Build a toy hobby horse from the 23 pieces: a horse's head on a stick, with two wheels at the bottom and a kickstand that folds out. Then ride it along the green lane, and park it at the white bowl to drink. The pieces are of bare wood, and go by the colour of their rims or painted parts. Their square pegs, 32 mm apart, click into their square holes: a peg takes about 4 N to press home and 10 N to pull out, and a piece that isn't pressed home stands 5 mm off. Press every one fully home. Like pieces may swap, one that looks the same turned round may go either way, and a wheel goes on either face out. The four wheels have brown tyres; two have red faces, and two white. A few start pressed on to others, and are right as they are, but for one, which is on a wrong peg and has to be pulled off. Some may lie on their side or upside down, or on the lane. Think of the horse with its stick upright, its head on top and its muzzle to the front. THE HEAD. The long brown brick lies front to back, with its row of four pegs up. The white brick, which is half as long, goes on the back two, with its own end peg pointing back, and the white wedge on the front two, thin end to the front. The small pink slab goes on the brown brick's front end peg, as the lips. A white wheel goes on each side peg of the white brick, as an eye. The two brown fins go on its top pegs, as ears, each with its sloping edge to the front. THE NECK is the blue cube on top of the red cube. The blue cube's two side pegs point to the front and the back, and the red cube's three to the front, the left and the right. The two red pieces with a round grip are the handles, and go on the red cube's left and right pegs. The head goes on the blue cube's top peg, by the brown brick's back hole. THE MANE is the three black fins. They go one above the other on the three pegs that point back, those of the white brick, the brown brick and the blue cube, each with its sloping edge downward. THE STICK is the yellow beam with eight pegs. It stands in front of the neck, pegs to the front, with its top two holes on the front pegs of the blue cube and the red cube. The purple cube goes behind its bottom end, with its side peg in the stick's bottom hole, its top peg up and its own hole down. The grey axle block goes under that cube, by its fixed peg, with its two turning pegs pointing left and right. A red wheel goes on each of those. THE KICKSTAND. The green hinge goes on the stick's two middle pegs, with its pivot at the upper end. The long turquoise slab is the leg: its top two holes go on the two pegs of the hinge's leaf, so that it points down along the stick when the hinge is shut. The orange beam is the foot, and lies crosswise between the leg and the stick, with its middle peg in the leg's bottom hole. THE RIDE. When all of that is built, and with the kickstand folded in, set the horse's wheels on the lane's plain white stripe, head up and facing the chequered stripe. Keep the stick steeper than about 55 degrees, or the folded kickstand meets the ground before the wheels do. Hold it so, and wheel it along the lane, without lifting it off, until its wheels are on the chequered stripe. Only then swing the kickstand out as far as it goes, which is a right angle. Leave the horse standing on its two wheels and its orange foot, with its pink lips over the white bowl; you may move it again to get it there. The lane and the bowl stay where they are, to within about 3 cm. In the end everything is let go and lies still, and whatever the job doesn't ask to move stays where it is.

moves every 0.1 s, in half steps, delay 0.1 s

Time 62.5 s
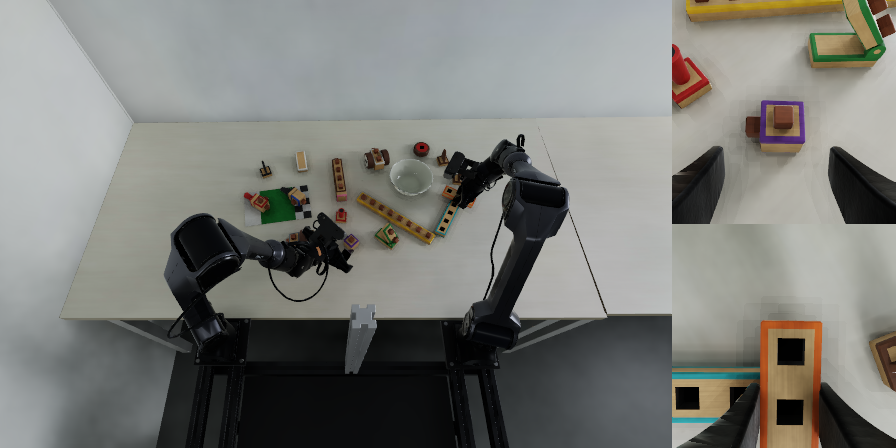C560 R592728400478597512551500586031 L504721358550572548570500428062

R497532485482496506490
R496532483483498497490
R494532482487498489490
R498532480494500492490
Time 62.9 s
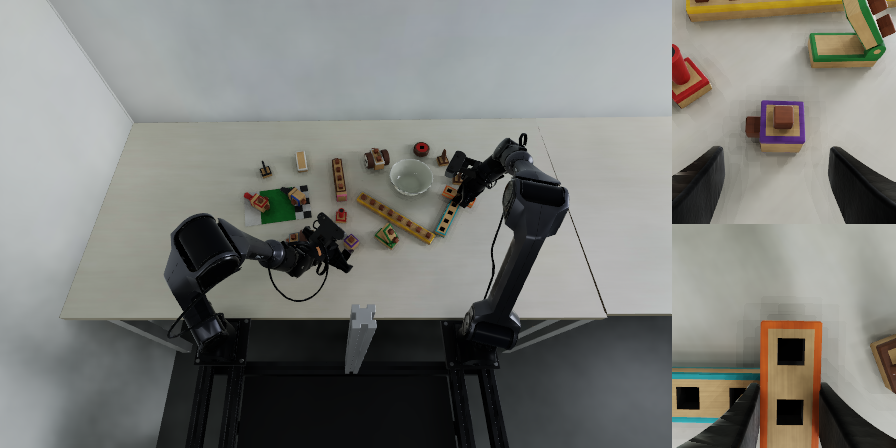C560 R592728401477597510550503586031 L504721358550572548570500428062

R499532478499498496490
R500524486500498503490
R500516493496498508490
R500498497496498508490
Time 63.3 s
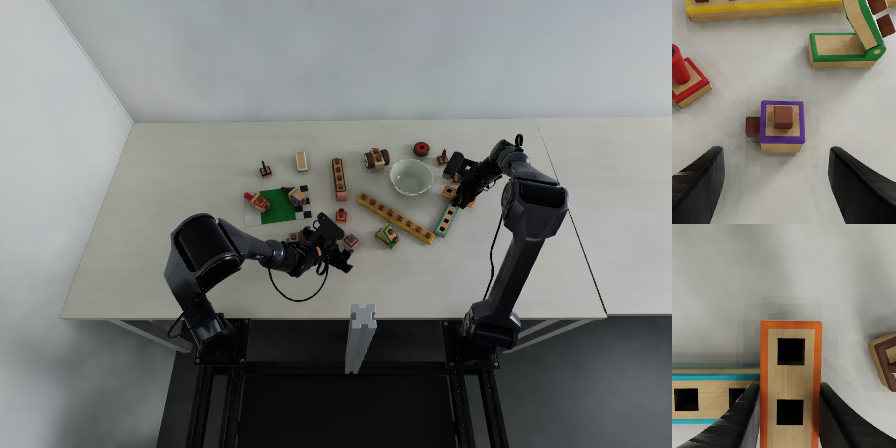C560 R592728401480597513550499586031 L504721358550572548570500428062

R503478505499500506490
R501480502
R501484504
R502490503
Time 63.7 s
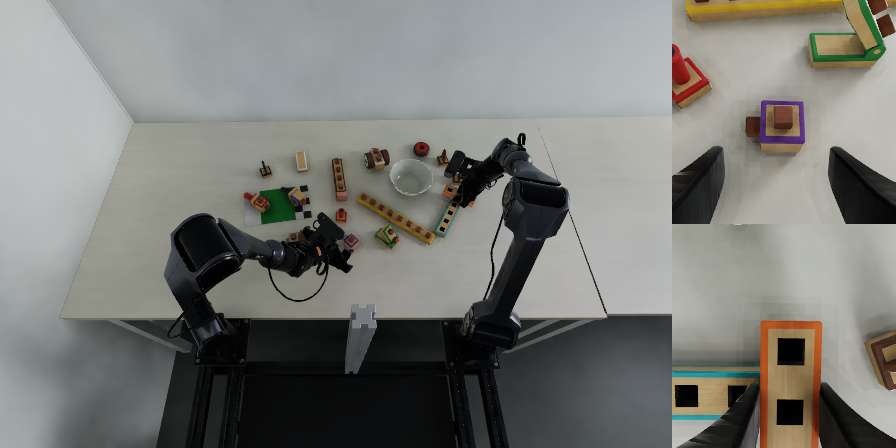C560 R593727401479597512550500587031 L504721358550572548570500428062

R502490503
R501492502
R502492503
R501494502
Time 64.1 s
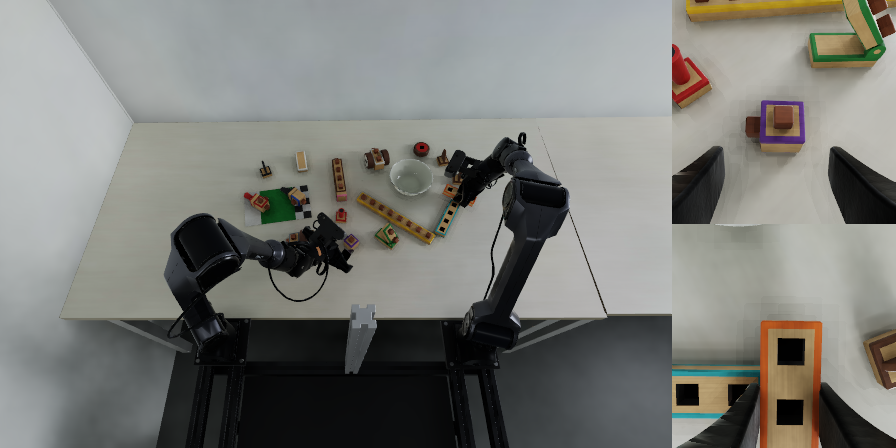C560 R593727401478597512550500587031 L504721358550572548570500428062

R500494503
hold
hold
hold
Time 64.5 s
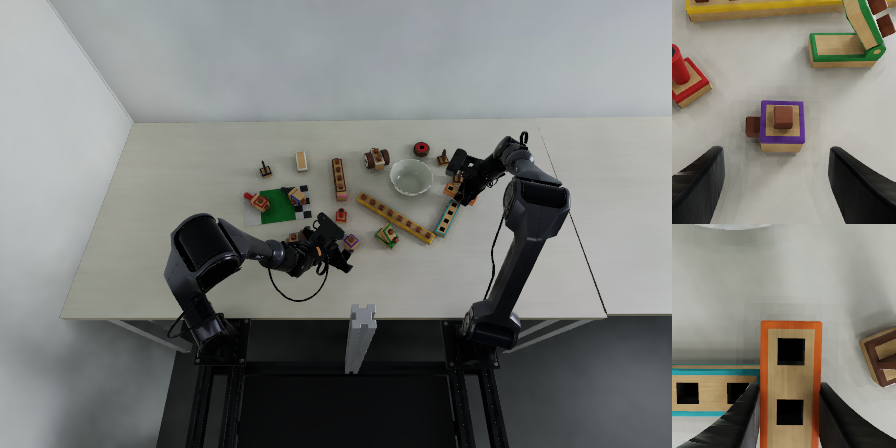C560 R593726401478597512551501586031 L504721358550572548570500428062

hold
R501516494497500500490
R499530488496498501490
R498540484491498501490
R495552479488496501490
R496554471490498507490
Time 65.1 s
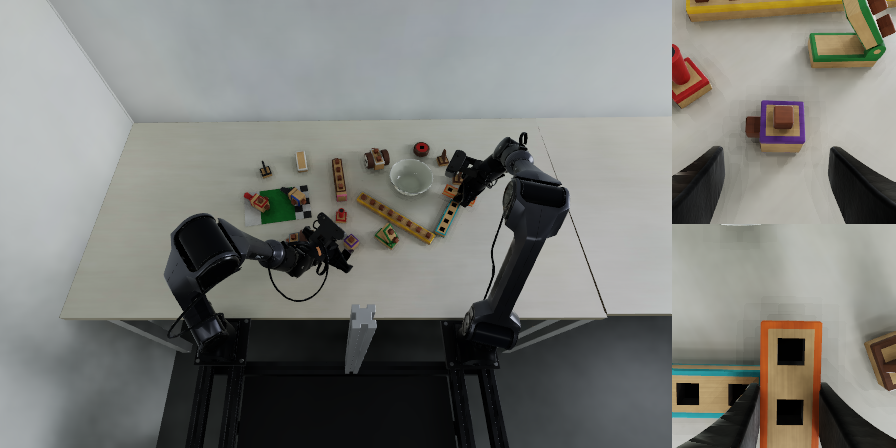C560 R593728400477597510549503587031 L504721358550572548570500428062

R498552470494500512490
R496550471485500510490
R494548475476498505490
R493546473477498492490
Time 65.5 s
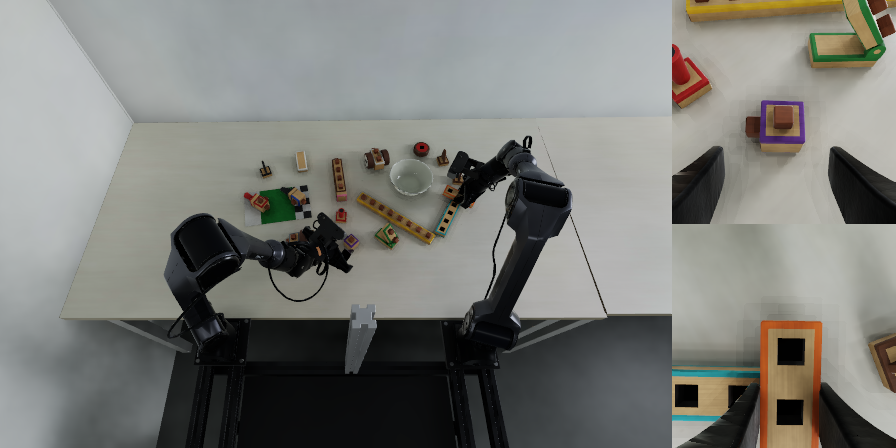C560 R593729401473595512549503587031 L504721358550572548570500428062

R491540470482498481490
R494540467491500484490
R496540466500500493490
R497530475498500501490
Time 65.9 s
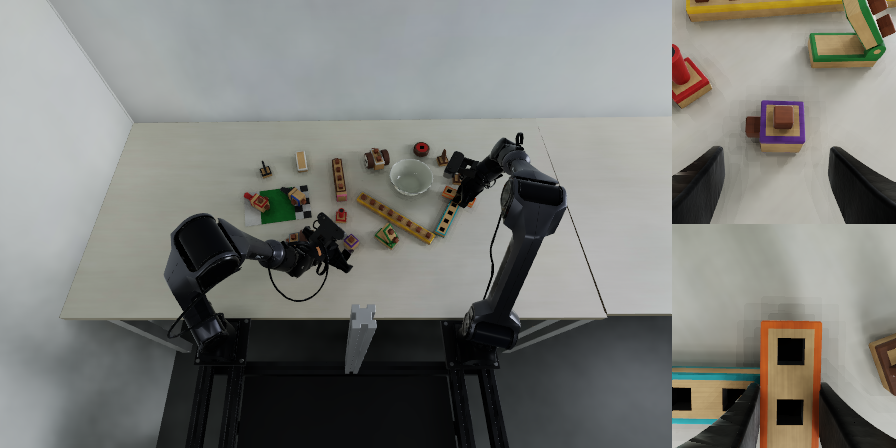C560 R593729401480597512550500587031 L504721358550572548570500428062

R498518487493498507490
R499496496495500506490
R501474502499500506490
R500478503
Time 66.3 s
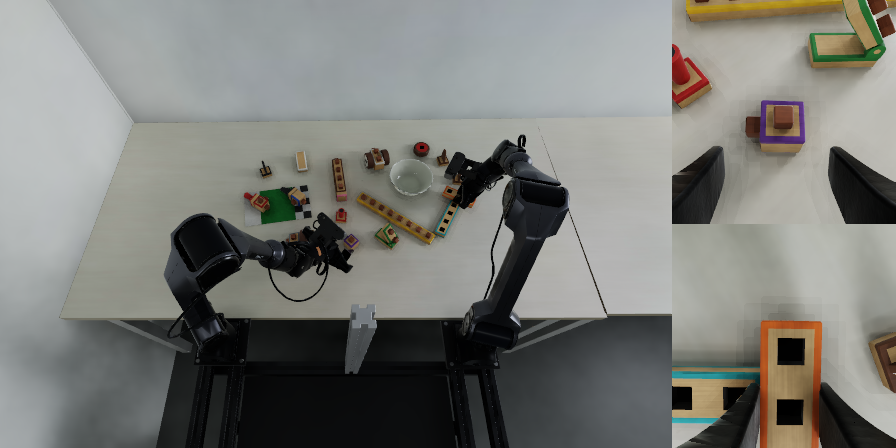C560 R593728400477597512550501587031 L504721358550572548570500428062

R501486504
R500496503
hold
hold
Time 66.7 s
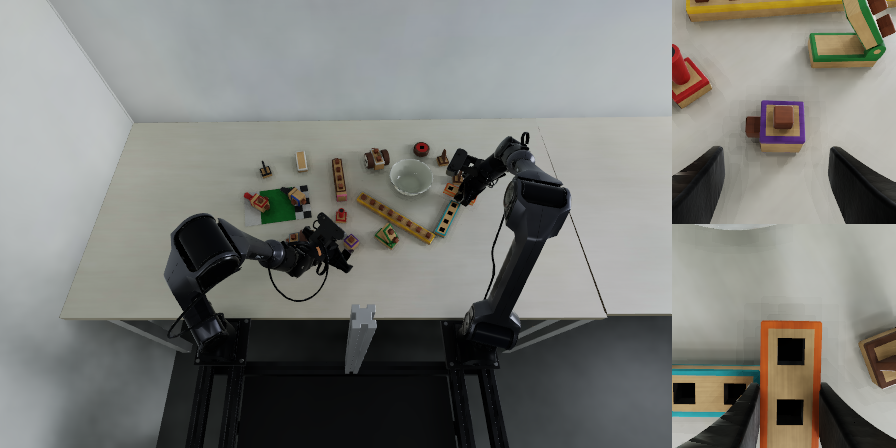C560 R593726401477596513550501587031 L504721358550572548570500428062

hold
R497518492497498500490
R492534486496498501490
R492548479492496499490
R495558472487496499490
R495560469490498507490
R495566462490498514490
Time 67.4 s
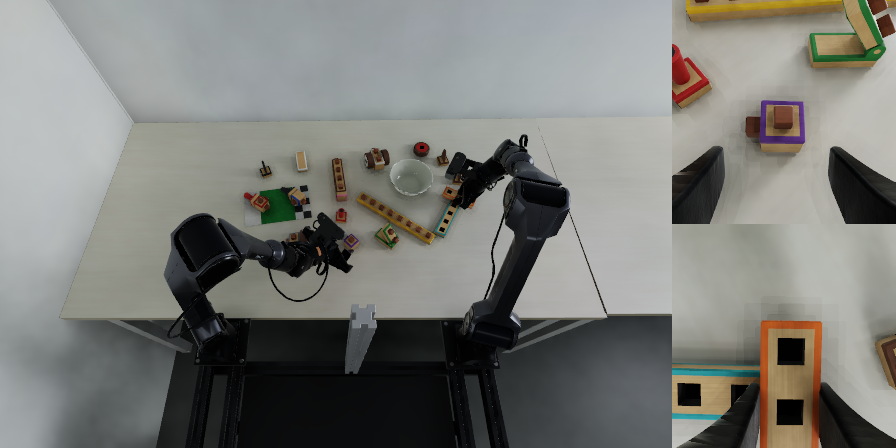C560 R592728400475596511549503587031 L504721358550572548570500428062

R497564465481498511490
R495562469471498504490
R492560469472498488490
R492560464477498475490
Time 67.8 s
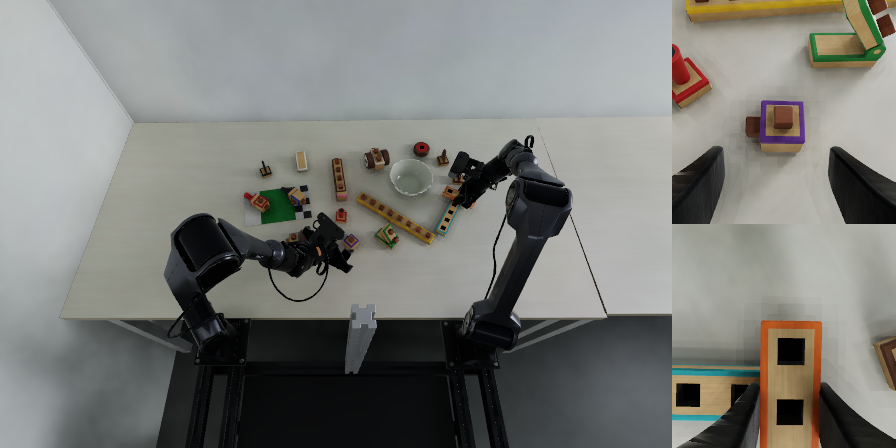C560 R593728400472596508549507587031 L504721358550572548570500428062

R491560460491498480490
R494560460503498490490
R499542478503498500490
R500526493496498508490
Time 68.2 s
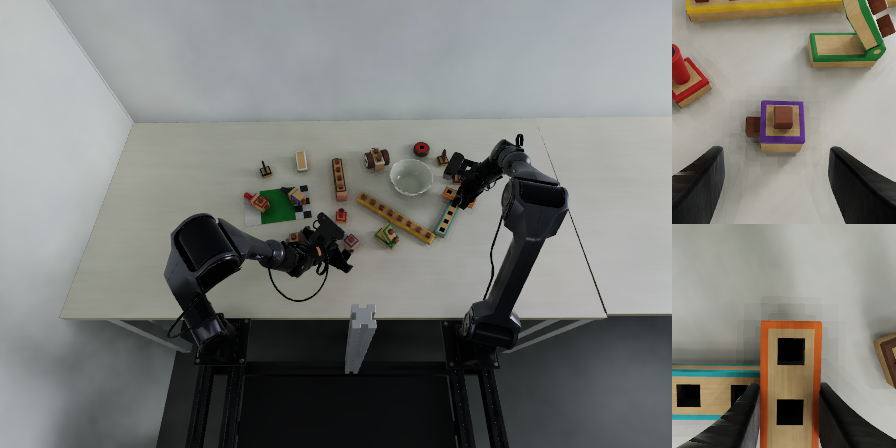C560 R592728400480597512549499587031 L504721358550572548570500428062

R501504502496500508490
R504480512501502504490
R501482509
R502488506
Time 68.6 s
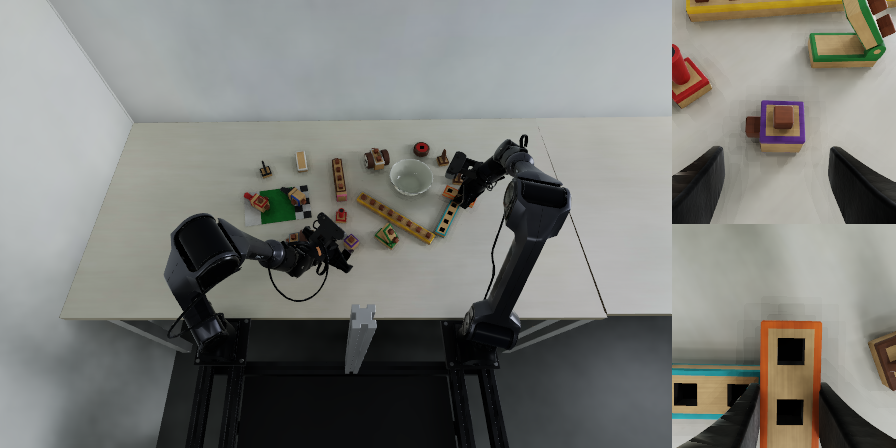C560 R593727401477596513549500587031 L504721358550572548570500428062

R500496500
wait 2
R498496501
R497492500
R497488500
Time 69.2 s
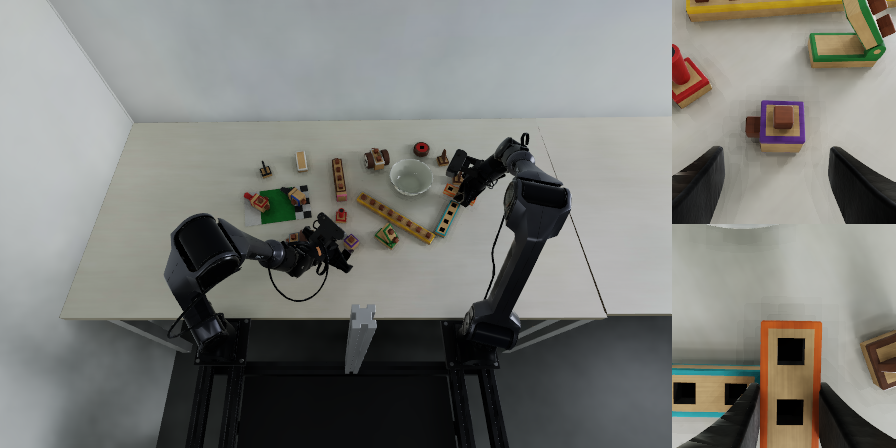C560 R593726401477596513549500587031 L504721358550572548570500428062

R500482500
R502480499
R502480499
R504484499
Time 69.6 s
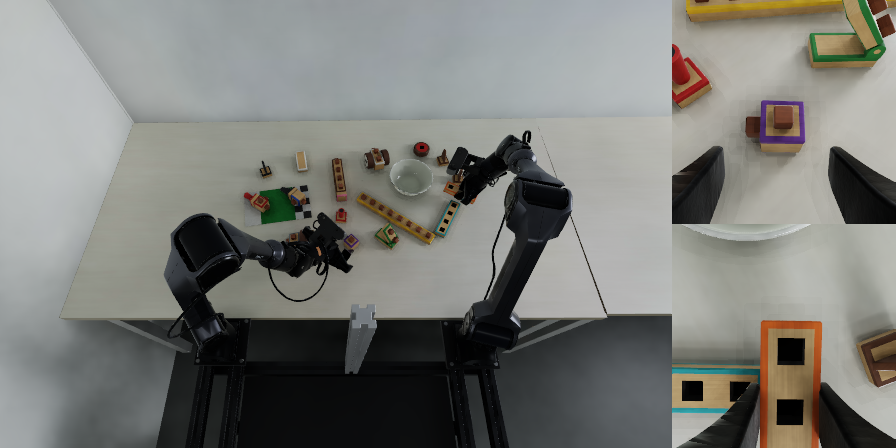C560 R592723401476596513549500587031 L504721358550572548570500428062

R504486499
R504492499
R504496499
R504500499
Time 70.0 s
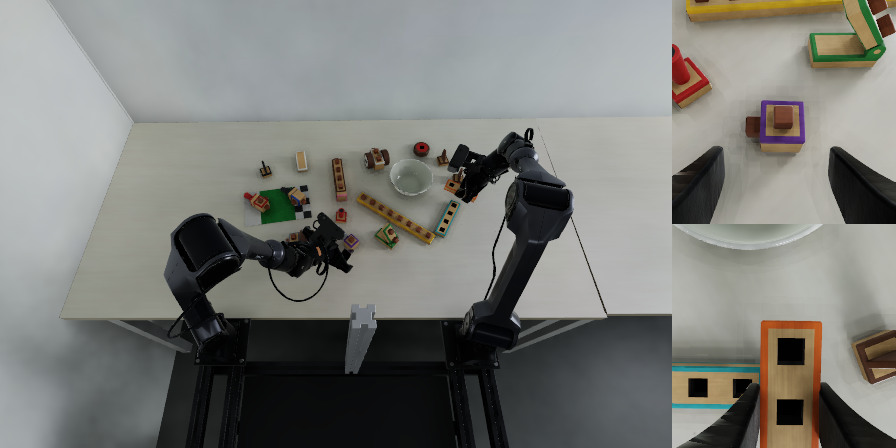C560 R592721401476596514550500587031 L504721358550572548570500428062

R504500499
R504500499
R504500499
R504500499
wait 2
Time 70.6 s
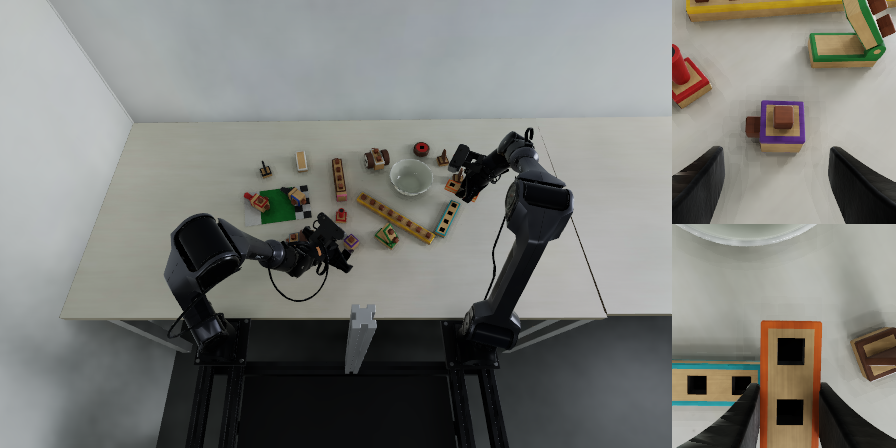C560 R593721401476596513550500587031 L504721358550572548570500428062

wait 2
R493482490501500504490
R487462482503500510490
R479476471498500518490
R472500464493498525490
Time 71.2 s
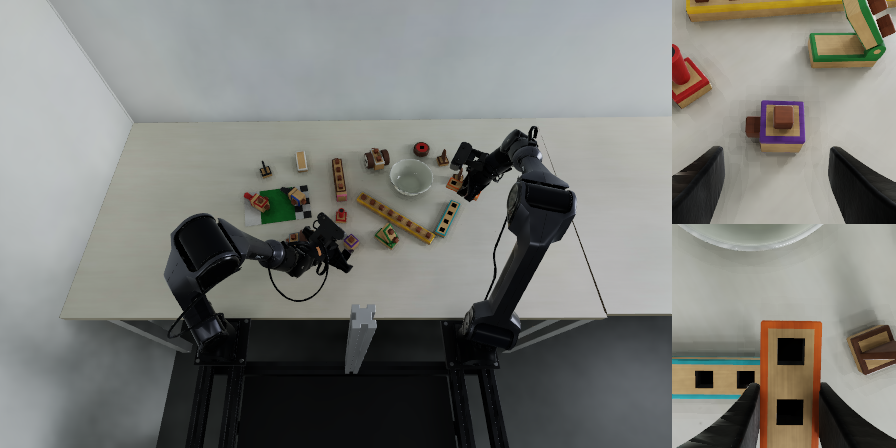C560 R592716400474595515551500586031 L504721358550572548570500428062

R472518464490498524490
R474522467491498521490
R481520477492498516490
R486524483494498512490
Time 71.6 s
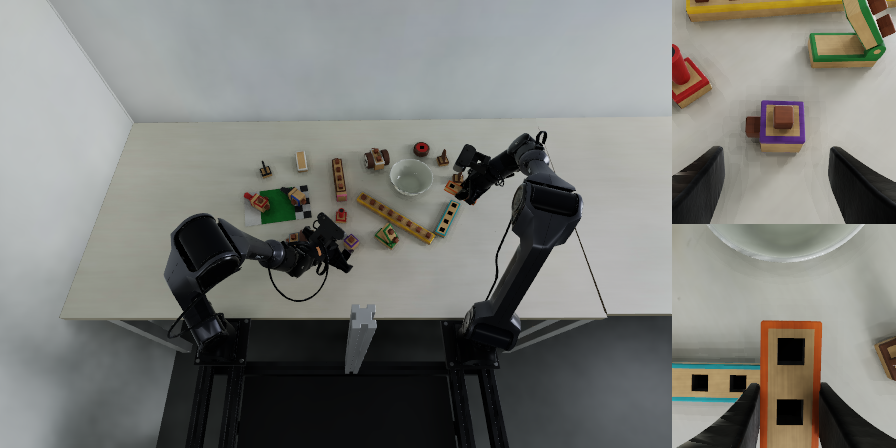C560 R590717396464592512550508586031 L504721358550572548570500428062

R488528486496498508490
R489530488496498505490
R490530490496500505490
R492530496
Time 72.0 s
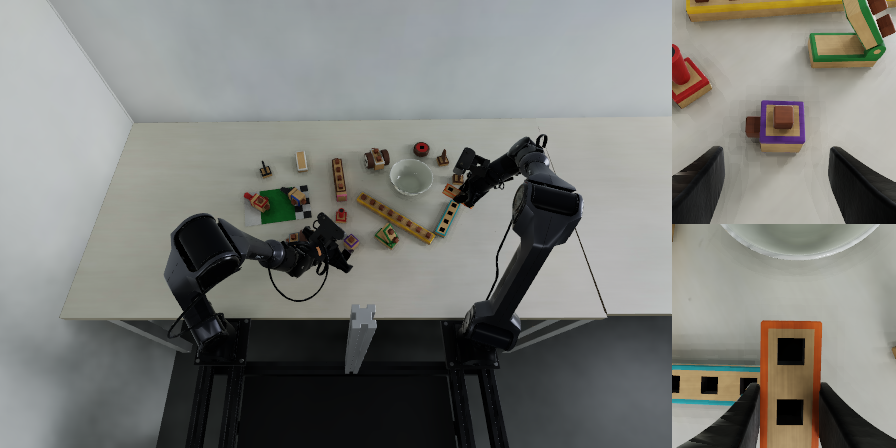C560 R589719394462592510549511586031 L504721358550572548570500428062

R493530497
R493526497
R494520495
R494518495
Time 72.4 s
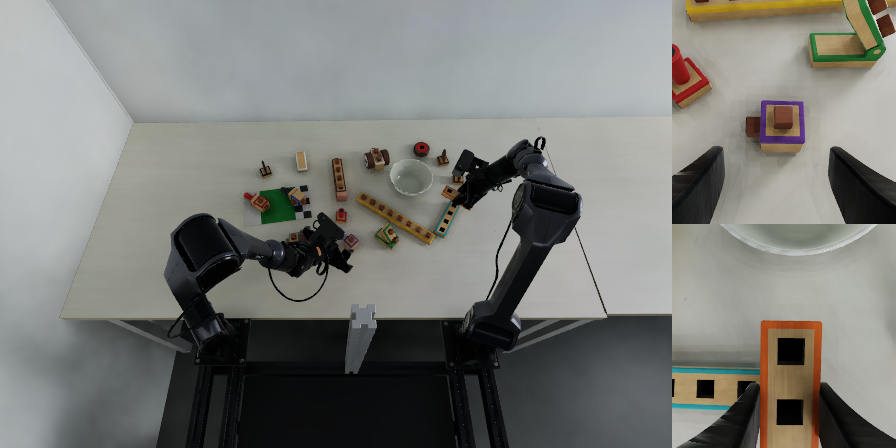C560 R589721394461592510550511586031 L504721358550572548570500428062

R494516495
R495516496
R495516496
R495512496
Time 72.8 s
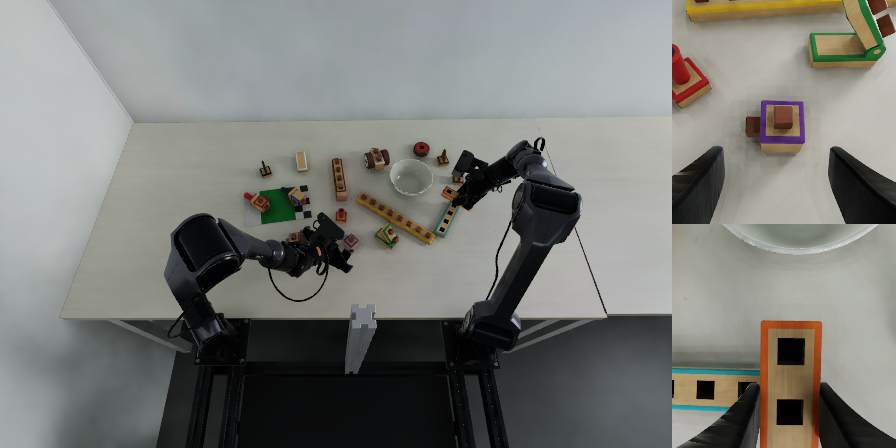C560 R588722394461592510549512586031 L504721358550572548570500428062

R496508498
hold
hold
hold
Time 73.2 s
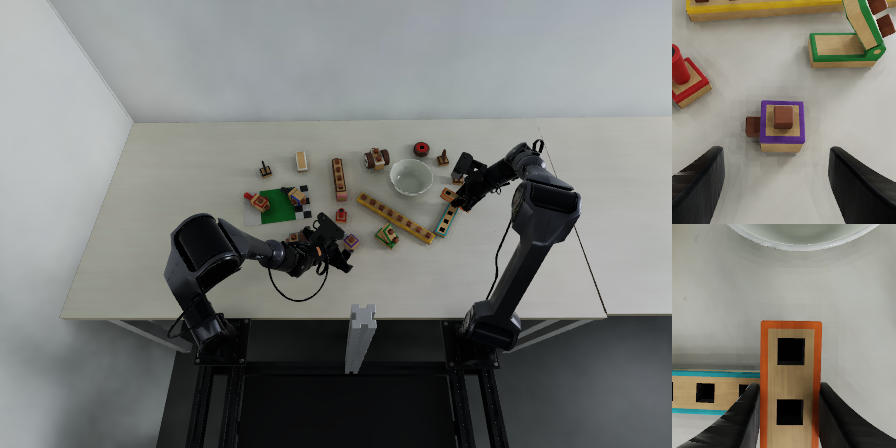C560 R588723394460591510549512586031 L504721358550572548570500428062

hold
R499506498501498502490
R500512497
R502514499
R504512499
R504508499
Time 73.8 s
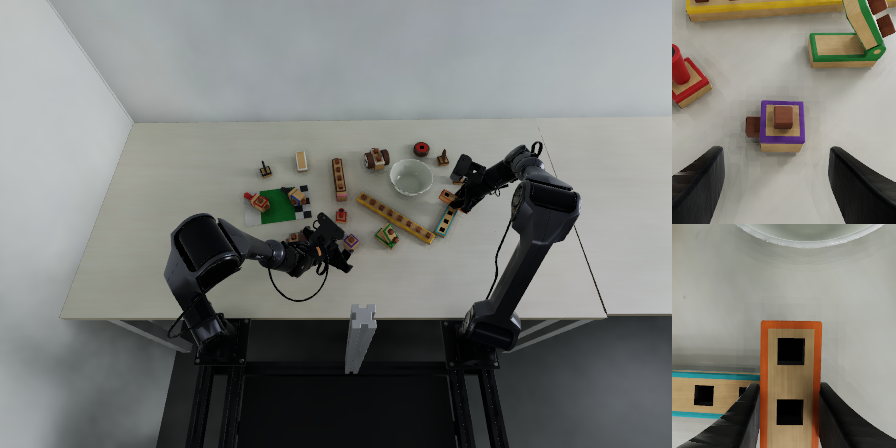C560 R588725394460591510548512587031 L504721358550572548570500428062

R503506500
R504504502
R505502504
R507502503
R510504500
R511506502
R514506502
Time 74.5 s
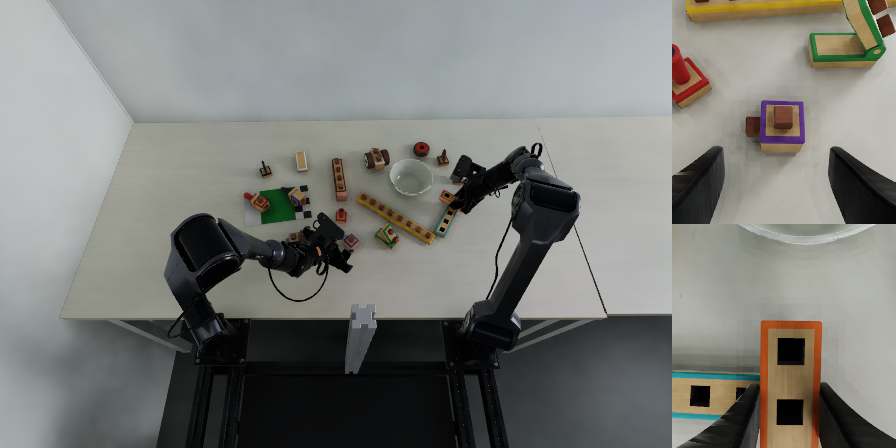C560 R588725394459591510549512587031 L504721358550572548570500428062

R517508503
R521510505
R520510503
R518508504
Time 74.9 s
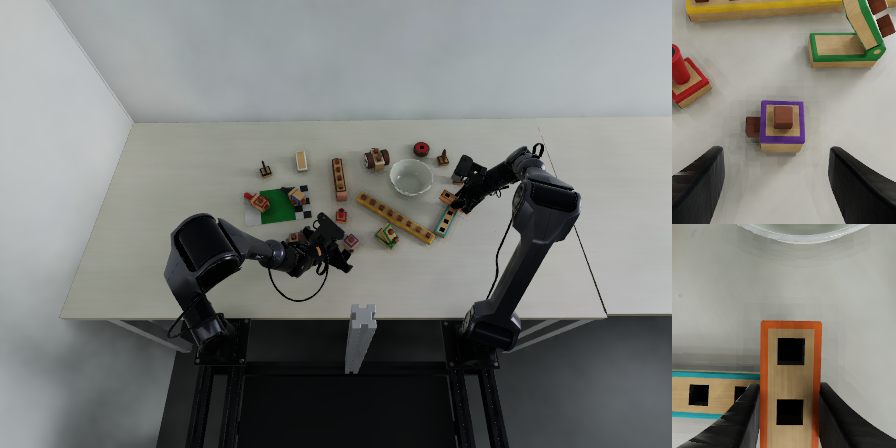C560 R589725394458590510549513586031 L504721358550572548570500428062

R513508501
R510506503
R510504503
R510504503
R510502503
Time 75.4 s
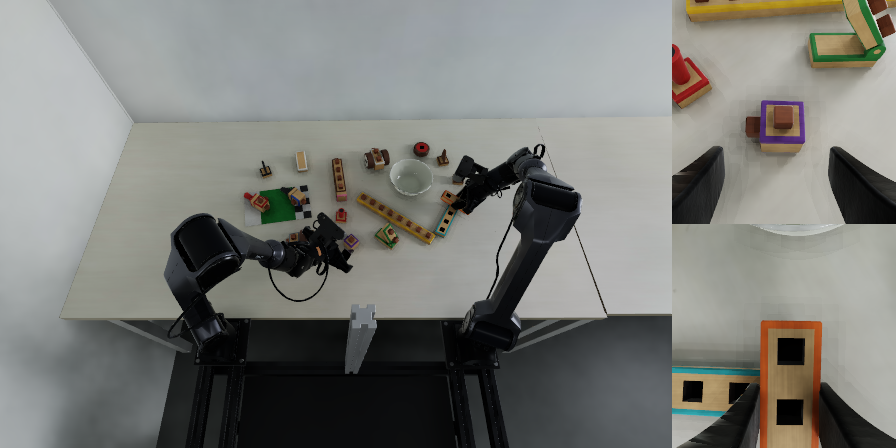C560 R589726394458590510549513586031 L504721358550572548570500428062

R508502501
R507502503
R506502501
R504502499
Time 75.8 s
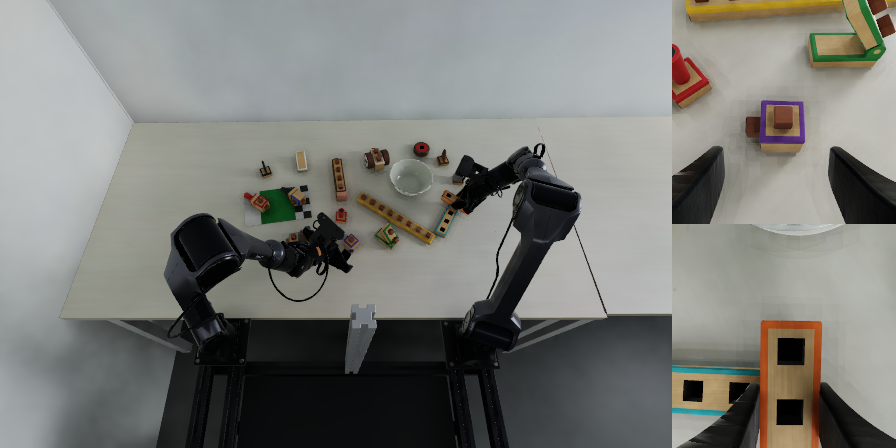C560 R589726394458590510548513587031 L504721358550572548570500428062

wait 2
R502504499502500496490
R499506498503500493490
R498508497504500488490
R495510496504500482490
R494514495503502480490
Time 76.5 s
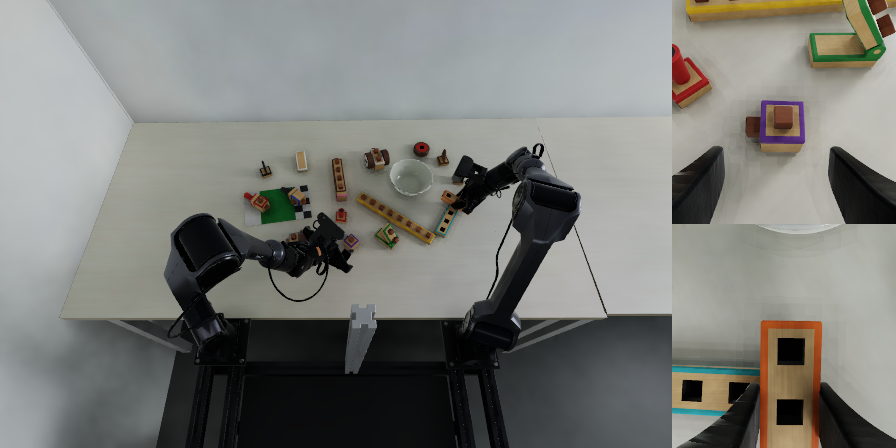C560 R589726394462592511549509587031 L504721358550572548570500428062

R494516495502500479490
R492524489501500480490
R491532484499500481490
R493536480497500492490
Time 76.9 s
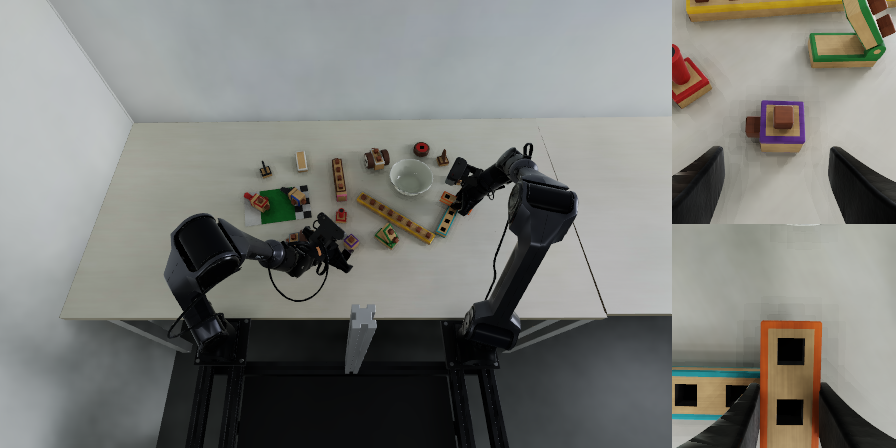C560 R589728394473595514549501587031 L504721358550572548570500428062

R494540475495500503490
R493534476489498505490
R491532477482498503490
R489532478484498494490
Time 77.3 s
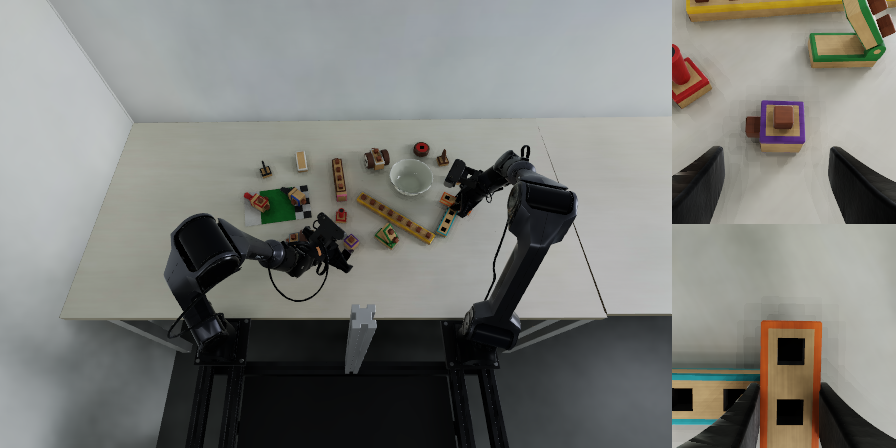C560 R589728394473595514549501587031 L504721358550572548570500428062

R488530476486500488490
R490530475493500490490
R491530474499502496490
R494522482500500503490
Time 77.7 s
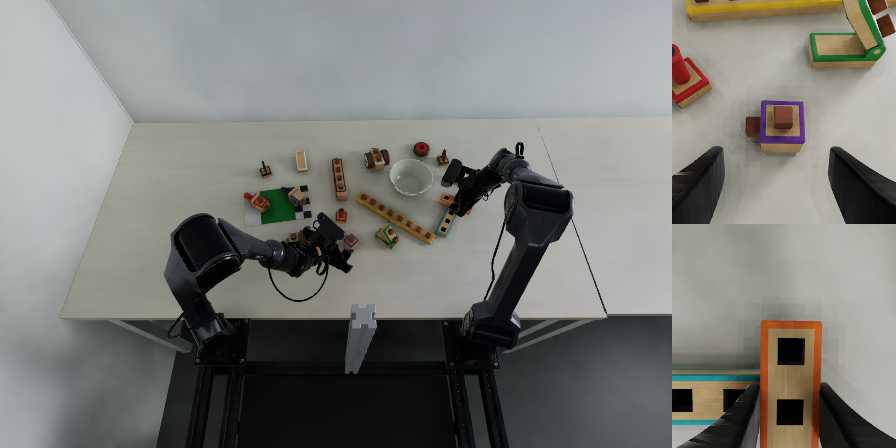C560 R589728394478597515549498587031 L504721358550572548570500428062

R496514491496500508490
R497498495496502505490
R497482500498502504490
R497484500
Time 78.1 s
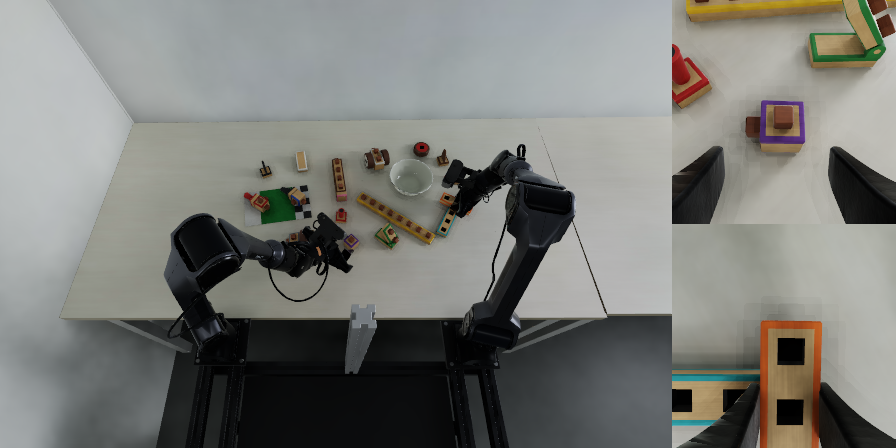C560 R590728394477596515550498587031 L504721358550572548570500428062

R496486498
R493488500
R490488500
R490488500
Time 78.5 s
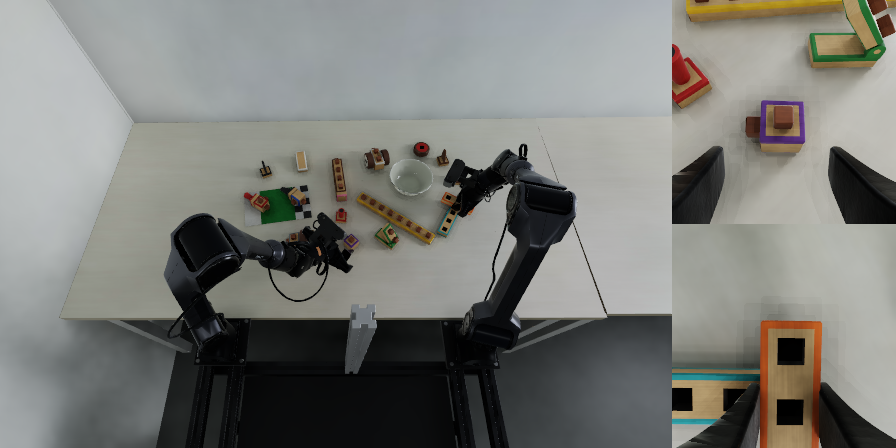C560 R591728394477596515551498586031 L504721358550572548570500428062

R490488500
R491490501
R490490500
R493492500
R493494500
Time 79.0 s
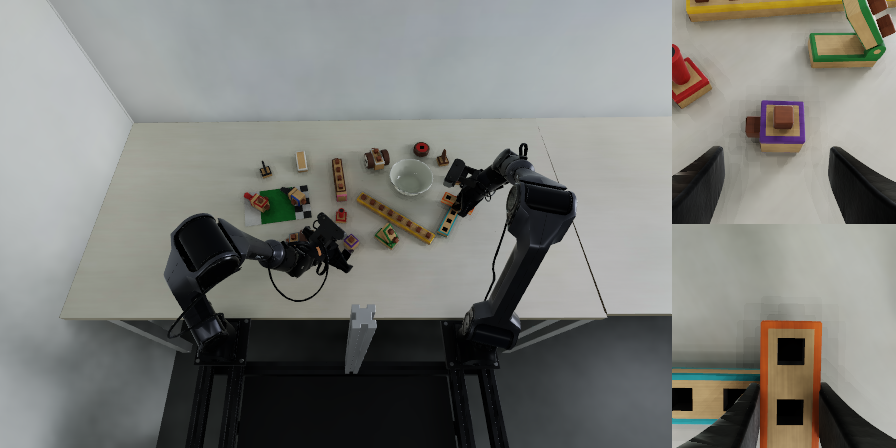C560 R590727394477596514550499587031 L504721358550572548570500428062

R494494502
R494496502
R497498502
hold
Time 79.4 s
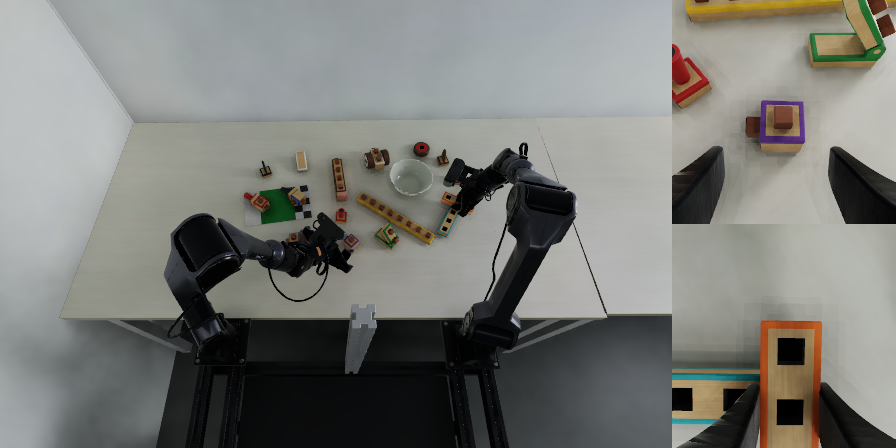C560 R590727394477596515550499587031 L504721358550572548570500428062

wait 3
R500504500
R500510500
R500510500500500500519
R500508500502500499519
R502508499500500500515
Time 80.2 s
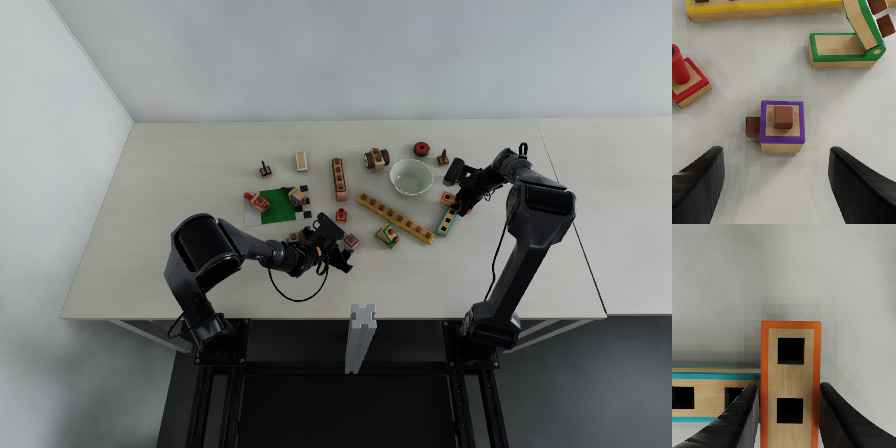C560 R589727394476596515550499587047 L504721358550572548570500428062

R500510497
R502510496
R503510498
R502508496
R505492494
R509474491497498500500
R512444489499500498500
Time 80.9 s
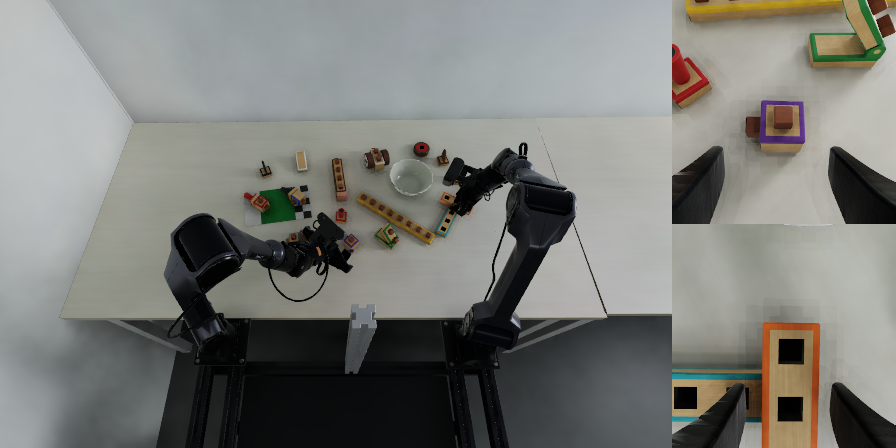C560 R589726394476596515550499587048 L504721358550572548570500428062

R515416490502502499500
R475396510521518505500
R435390529537532511500
R401402536545550522500
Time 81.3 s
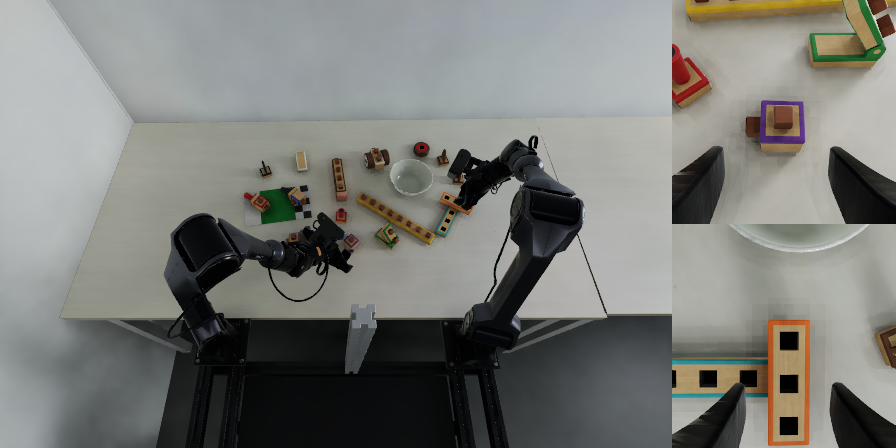C560 R588714394476595521553495585048 L504721358550572548570500428062

R381414540549562531500
R394444526541574540505
R411466516534582545505
R443490496526588543500
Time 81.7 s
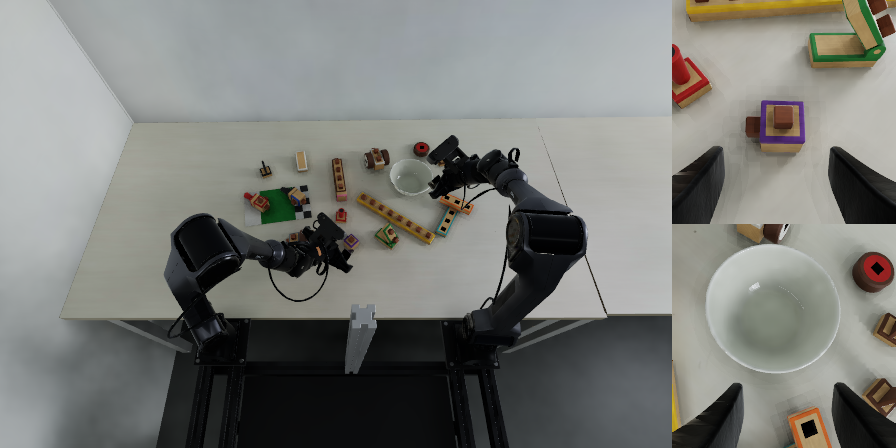C560 R567702399475580554583489555053 L504721358550572548570500428062

R469502480520592542500
R504514458517596537500
R527522441514596534500
R551546427509592520500
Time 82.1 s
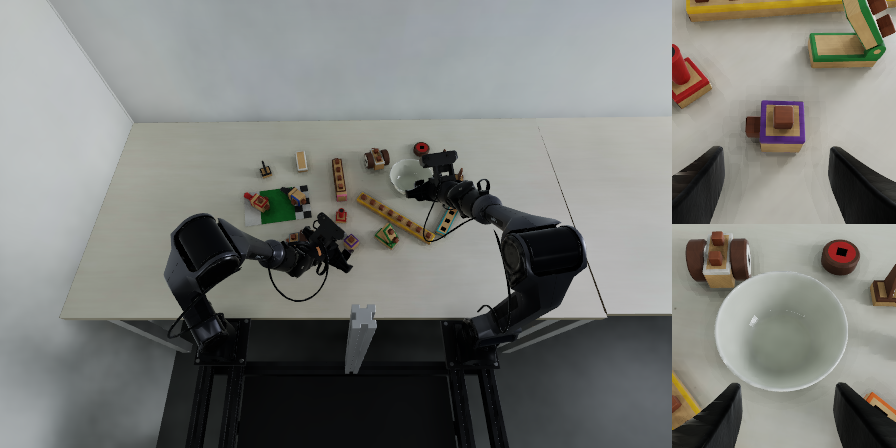C560 R563706392493572569600505505053 L504721358550572548570500428062

R567566418505588511500
R572570422499574498500
R569568429496562491500
R555552443496544488500
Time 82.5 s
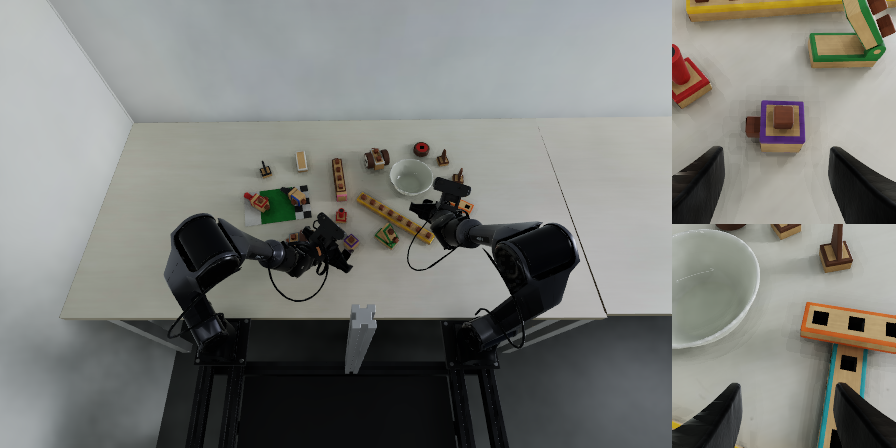C560 R572715381519572567594507466053 L504721358550572548570500428062

R544540454496532488500
R526522474499518491500
R514510488499508496500
R508502497
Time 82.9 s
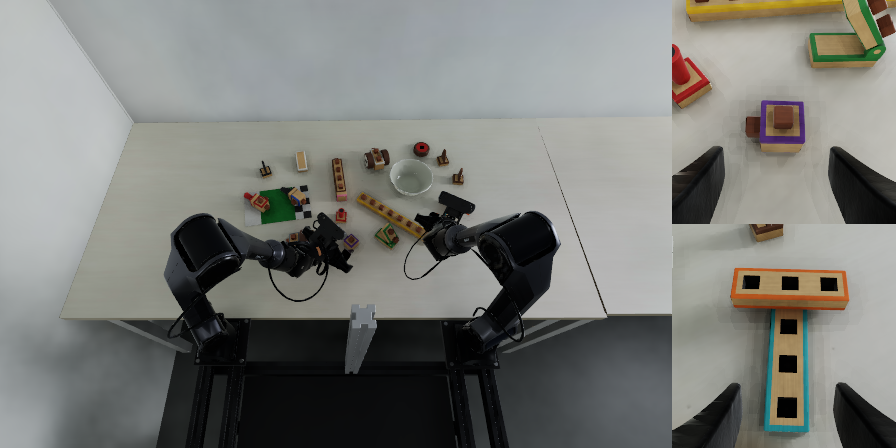C560 R578722374534572561587500451053 L504721358550572548570500428062

R506502498
R505502497
R505502497
R504502499
hold
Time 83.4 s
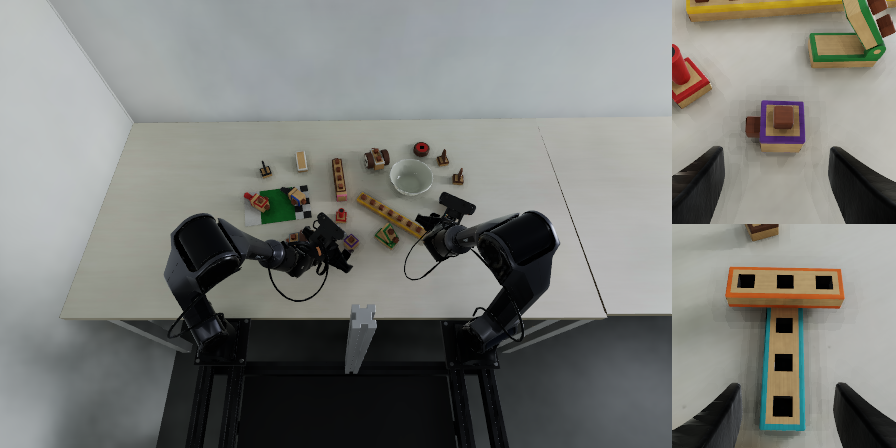C560 R579722373535572561587500450053 L504721358550572548570500428062

hold
hold
hold
R505508514502502499500
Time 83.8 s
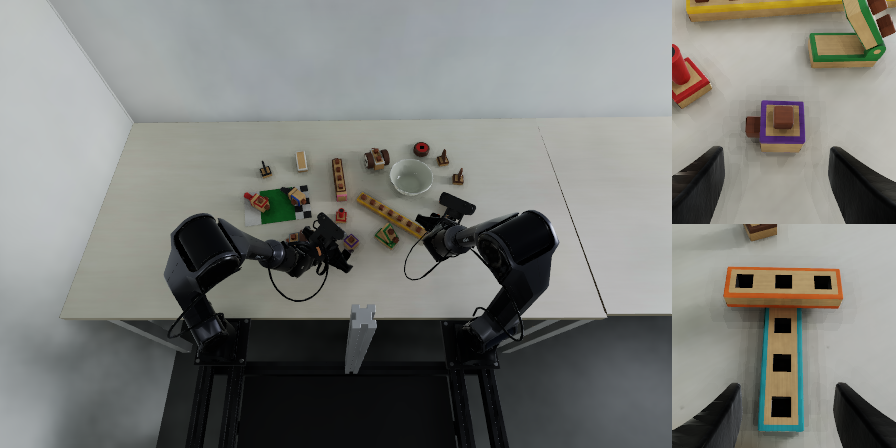C560 R579722374535571561587500450053 L504721358550572548570500428062

R508516529503504498500
R512526538
R512526545
R513526542
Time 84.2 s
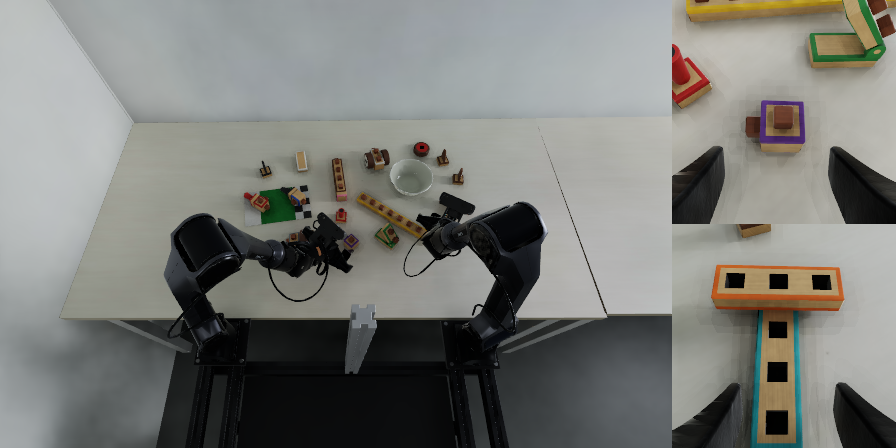C560 R581727377538571559586498449053 L504721358550572548570500428062

R511522539
R506514533
R504508527
R501502519
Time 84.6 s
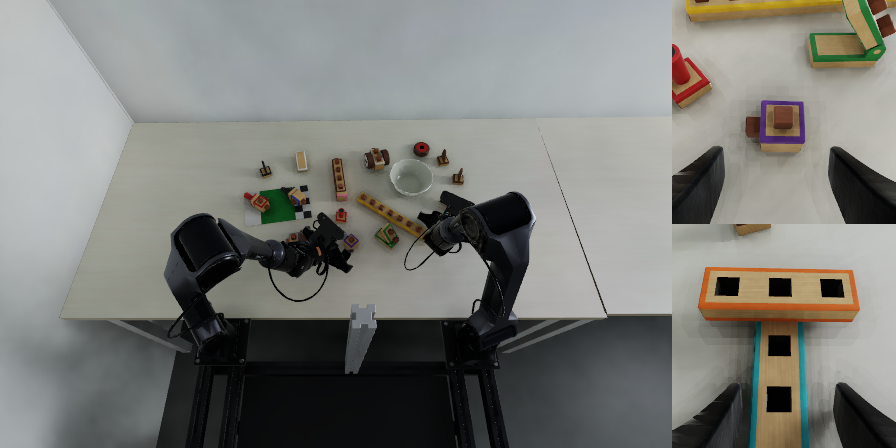C560 R583731380537571560586498449053 L504721358550572548570500428062

R498496514
R496494512
R496494512
R498494511
